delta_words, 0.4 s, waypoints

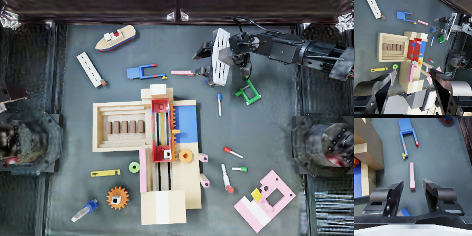R 62 606 237, -57 82 7, 12 0 99, 35. L -254 305 61, 49 86 11, 84 -50 18, 61. Camera 699, 0 99 12, 100 0 0

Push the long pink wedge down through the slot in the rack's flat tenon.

R right 8 down 36 near 4 tipnear 1 tipright 2 open 1 L right 0 tipaway 0
